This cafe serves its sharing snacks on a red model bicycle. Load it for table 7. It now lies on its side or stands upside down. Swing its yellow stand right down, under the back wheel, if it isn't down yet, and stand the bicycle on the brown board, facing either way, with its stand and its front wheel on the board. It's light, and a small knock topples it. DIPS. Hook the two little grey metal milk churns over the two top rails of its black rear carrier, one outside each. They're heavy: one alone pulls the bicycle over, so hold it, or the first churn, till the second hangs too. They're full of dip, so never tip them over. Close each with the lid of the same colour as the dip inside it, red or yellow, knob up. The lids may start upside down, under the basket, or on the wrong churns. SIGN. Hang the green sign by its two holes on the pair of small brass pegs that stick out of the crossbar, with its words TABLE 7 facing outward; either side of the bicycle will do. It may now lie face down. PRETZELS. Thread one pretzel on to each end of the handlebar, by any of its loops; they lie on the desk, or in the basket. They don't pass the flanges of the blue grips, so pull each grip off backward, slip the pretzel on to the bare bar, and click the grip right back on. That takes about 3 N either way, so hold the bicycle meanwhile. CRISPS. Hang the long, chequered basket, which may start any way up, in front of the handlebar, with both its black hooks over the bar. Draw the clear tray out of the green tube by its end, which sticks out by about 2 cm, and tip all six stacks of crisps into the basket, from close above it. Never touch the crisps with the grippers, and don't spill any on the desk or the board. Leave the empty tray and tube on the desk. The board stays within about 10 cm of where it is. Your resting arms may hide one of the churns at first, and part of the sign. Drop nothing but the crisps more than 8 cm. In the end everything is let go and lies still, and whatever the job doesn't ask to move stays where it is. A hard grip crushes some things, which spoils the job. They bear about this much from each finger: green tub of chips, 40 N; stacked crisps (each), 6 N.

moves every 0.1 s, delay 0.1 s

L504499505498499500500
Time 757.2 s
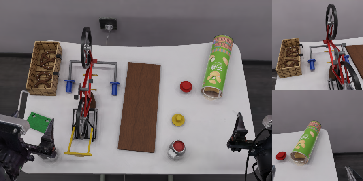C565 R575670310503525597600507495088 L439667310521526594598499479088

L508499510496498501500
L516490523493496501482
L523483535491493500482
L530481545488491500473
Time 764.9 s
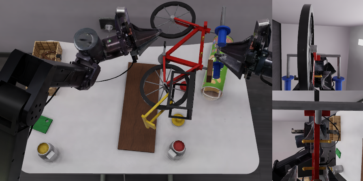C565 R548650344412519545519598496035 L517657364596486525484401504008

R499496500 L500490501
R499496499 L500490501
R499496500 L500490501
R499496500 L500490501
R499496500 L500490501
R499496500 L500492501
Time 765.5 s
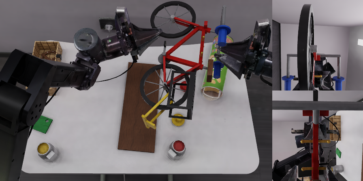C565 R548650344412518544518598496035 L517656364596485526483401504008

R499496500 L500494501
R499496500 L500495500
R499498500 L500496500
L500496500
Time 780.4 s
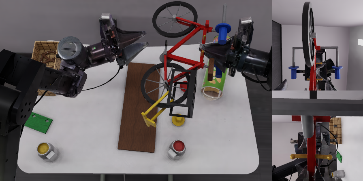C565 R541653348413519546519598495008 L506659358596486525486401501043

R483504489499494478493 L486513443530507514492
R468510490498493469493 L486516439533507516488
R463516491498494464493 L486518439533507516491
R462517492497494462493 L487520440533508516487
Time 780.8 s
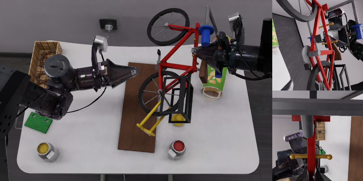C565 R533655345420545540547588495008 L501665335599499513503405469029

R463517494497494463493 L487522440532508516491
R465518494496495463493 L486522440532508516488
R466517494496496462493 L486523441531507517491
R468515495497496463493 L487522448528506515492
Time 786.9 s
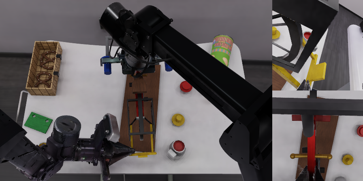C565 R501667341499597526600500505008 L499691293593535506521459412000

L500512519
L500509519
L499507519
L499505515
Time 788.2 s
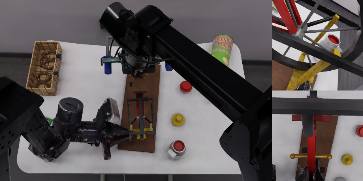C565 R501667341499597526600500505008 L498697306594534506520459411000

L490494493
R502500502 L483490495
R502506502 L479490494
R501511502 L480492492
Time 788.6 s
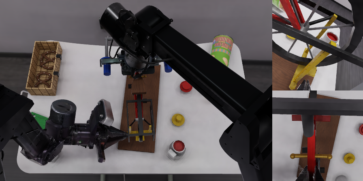C565 R501668340498597524600501505008 L494695304593535508523460411000

R500518504 L486494493499503499500
R498522505503500501493 L492496493499503499500
R498520505504500501493 L496497494
R498515505504500501493 L499498495
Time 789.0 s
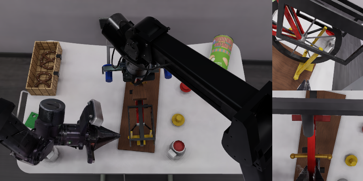C565 R502676339498597524600500505008 L489693303593535507522460411000

R498509506503500501493 L500498496
R499507506 L500498496
R499506505 L500498496
R500507504 L501498496
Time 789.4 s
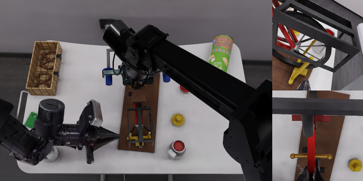C565 R501679340497597525600502506008 L488693303593535507522460411000

R500504504 L501498496
R500502504 L500498497
R500502504 L500498497
R501502504 L500498497
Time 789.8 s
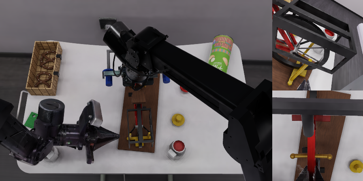C565 R501680340497597525600502506008 L488693303593535507522460411000

R501502504 L501498496
R501501504 L501498496
R501501503 L501498497
R501501503 L500498497
R501502504 L500498497
R501502504 L501498497
R501501504 L501498497
R501501503 L501498497
R501501503 L501498496
R501502504 L500498497
R501502504 L500498497
R501501504 L501498496
R501501503 L501498496
R501501503 L500498497
R501501504 L500498497
R501502504 L501498497
R501502503 L501498496
R501501504 L501498497
R501501504 L500498497
R501501503 L500498497
R501502503 L501498496
R501501504502500499526 L501498496
R501501504502500499526 L500498497
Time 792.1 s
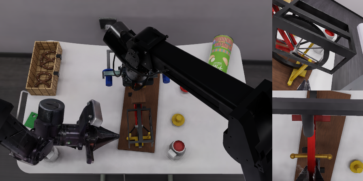C565 R501681340497597525600502506011 L488693303593535507522460411000

R501502503501500499518 L500498497
R501503503 L501498496
R502503502 L501498496
R502503502 L500498497
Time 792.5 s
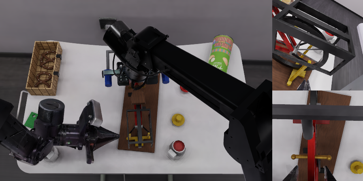C565 R500680340496596526600503505032 L488693303593535507522460411000

R502504501 L500498497
R502504501 L501498497
R502504501 L501498496
R502504502 L501498497
R502504502 L500498497
R502504501 L500498497
R503505501 L501498496
R503505501 L501498496
R502504501 L500498497
R502504501 L500498497
R502504501 L501498497
R502504501 L501498496
R503504501 L501498496
R502504501 L500498497
R502504501 L500498497
R502504501 L501498497
R502504501 L501498496
R502504501 L501498497
R502504501 L500498497
R502503501 L500498497
R501502501 L501498497
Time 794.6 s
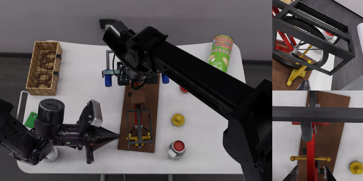C565 R501680341497596527600502505032 L488693303593535507522460411000

L501498497
L501498497
L500498497
L500498497
L500499497
L501499497
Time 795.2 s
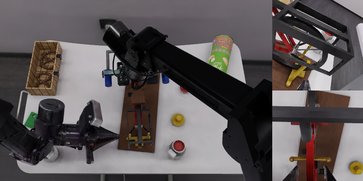C565 R501681341497596526600501505032 L488693303594535506521460411000

L501499497
L500499498
R500493498 L497494498503505502514
R500485496 L493490497506510504512
R501475493 L484489495508515507525
R501466490 L477491492508517509518
R501462487501499501500 L459496490507516508521
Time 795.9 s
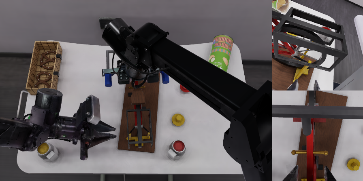C565 R501675340498597526600501506032 L485689305591541500513470405023

R503463485501497501500 L445501488506515507513
R505477477503484504508 L435501486506516506520
R507490471505470508508 L432500485507517506514
R503496469506462511511 L430500485508518507521
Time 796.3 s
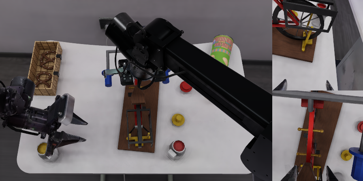C565 R504665333492596528598503518037 L463689305585551490500481402048

R500496472508459513507 L430499486508518507515
R502499474508458513511 L437500488507518506519
R504501476508458513509 L443501489506517505512
R507506477508457513513 L460510490507518506508
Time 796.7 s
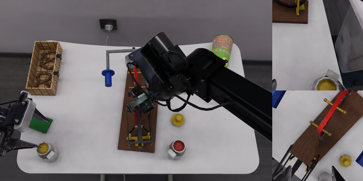C565 R508666321466591523577513562051 L436690304577562482483492402073

R510509477508457513510 L474519490508520507500
R518518478508457513513 L488517492506516506500
R525524477509457513509 L493513495504511504500
R532532477509456513513 L498505495501506502500
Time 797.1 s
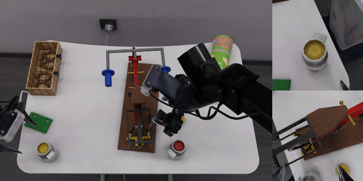C565 R516673313446584506535516592068 L426697302566571475464501407078

R536536478509456514510 L500500494
R535539480507458514506 L502497494
R531537481506460513500 L502497494497500499500
R523529485505466512500 L502497495497500499500
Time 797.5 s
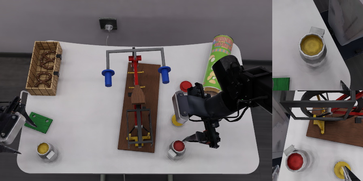C565 R532688308438577482485510598079 L425698302564573475461502408078

R518522488505472511500 L502497495
R510512491503482509500 L503496495
R505507492501488507500 L503496495
R501501495500494505500 L502497495
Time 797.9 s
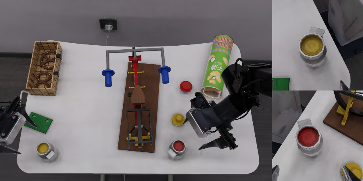C565 R539698305439572467454502589079 L425698302564573475461502408078

R499498495499498503500 L502497495
R498497496 L502496495
R498497496498500502500 L502496495
R498497496 L503497495
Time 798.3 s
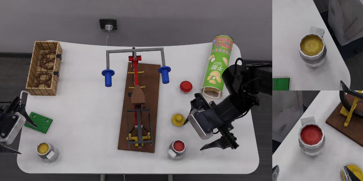C565 R539698305439572466451500587079 L425698302564573475461502408078

R498497496498501502500 L503496495
R498497496497501502500 L502496495
R498497496497501502500 L502496495497500499500
R497497496497501502500 L502496495497500499500
R497497495497501502500 L503496494497500499500
R497497496497501502500 L503496494497500499500
R498497496497501502500 L502497495497500499500
R498497496498501502500 L502496495
R497497495498501502500 L502496495
R497497495497501502500 L502496495
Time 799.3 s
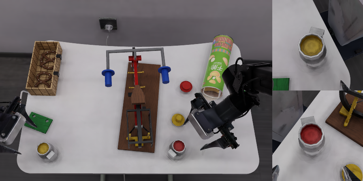C565 R540698305439572466451500587079 L425698302564573475461502408078

R497497497 L502496495
R497497497 L502496495
R497497496 L502496495
R498497496 L503496495
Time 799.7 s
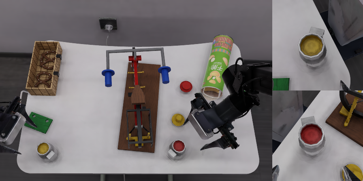C565 R540698305439572466451500587079 L425698302564573474461502408078

R497497496 L502497496
R497497496 L501498497
R497497496 L501498497
R497497496 L501498497
R497497496 L501498498
R498497496 L501498497
R498497496 L501498497
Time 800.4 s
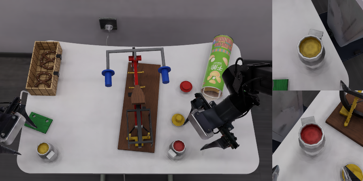C565 R540698305439572466451500587079 L425698302564572474461501408078

R497497496 L501498498
R497497497 L501498498
R497497497 L501498498
R497497497 L501498497
R497497497 L501498497
R497497497 L501499498
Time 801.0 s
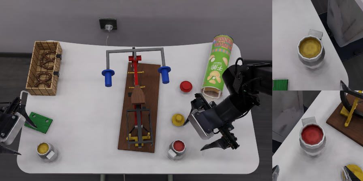C565 R539698305439571465451500587079 L425698301564572473461501408078

R498498498 L501499498
R499499498 L501499498
hold
hold
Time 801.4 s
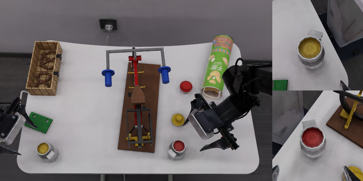C565 R539698304438570465451501587079 L425698301564572473461501408078

hold
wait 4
R496504498 L504504498
R493509496 L508509496
R488514496 L512514497
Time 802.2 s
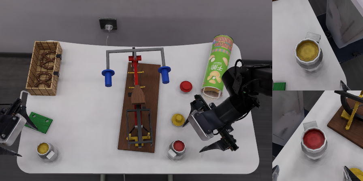C565 R538698303438569464451501587079 L427698300564571472460500408078

R485517495 L514517497
R484518495 L516518498
R484518496 L516518498
R484517496 L516518498501497499500
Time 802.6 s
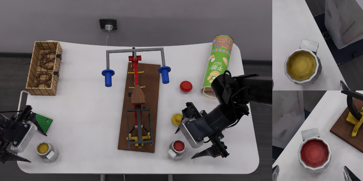C565 R533704300438570464451501587079 L432704297563572471459499409078

R484517496 L517518497501497498500
R487514498 L513514499501498498500
R491510499 L510510501
R495505501 L506506502
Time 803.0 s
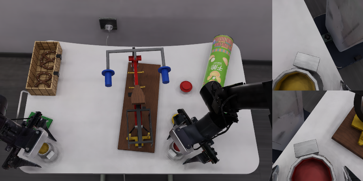C565 R528710298438570464451501587079 L437710295564572472460500408078

R497503501 L503503503
R498502502 L502501503
R499501501 L502501502
L502501502
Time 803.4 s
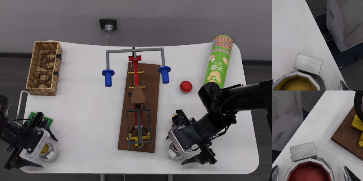C565 R528711298438570465451501587079 L437710295564572472460500408078

L502500502
L502500502
L502501502
L502501502
L502500502
L502500502
L502501502
L502501502
L502500502
L502500502
L502501502
L502501502
L502500502
L502500502
L502500502
L502500502
L502501502
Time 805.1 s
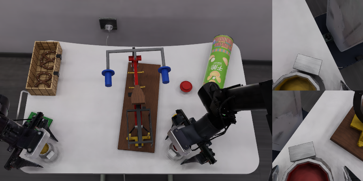C565 R527711298438570465451501587079 L438710295564572472460500408078

L502501502
hold
hold
hold
R500500500500500500460 L500500501500499500460
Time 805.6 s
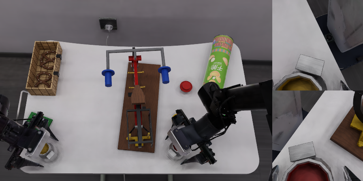C565 R527711298438570465451501587079 L438710296565571473461500408078

R500500500500500500460 L500500500500499500460
R500500500500500500460 L500500500500500500460
R500500500500500500460 L500500500500500500460
R500500501500500500460 L500500500500500500460
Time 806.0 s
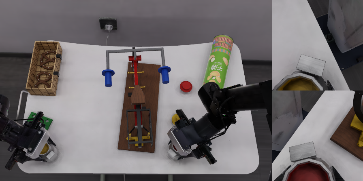C565 R527711298438570465451501587047 L438711296565571473462500408047

R500500500500500500460 L500500500500500500460
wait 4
R500496501 L500493500
R500492500 L500487500
R500482500 L506475500500497500490
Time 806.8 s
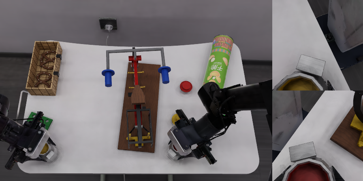C565 R527710298438570465451501587047 L438710296564572474461501408047

R498473500 L512467500499495499490
R496467503500505501490 L529467503498488498490
R495466505500510501490 L543471507498481498490
R493462510499517501490 L551473513499476497490
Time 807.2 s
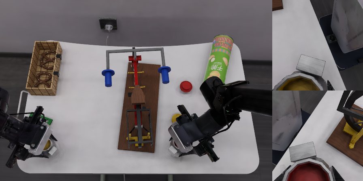C565 R527702299438571468454500589047 L444700297564574479468501405047

R491460513498521501490 L550474518500474497490
R488460517499526502490 L550474519500474497490
R487462519499529502490 L551473519499474496490
R488470521500529501490 L550473519499475496490
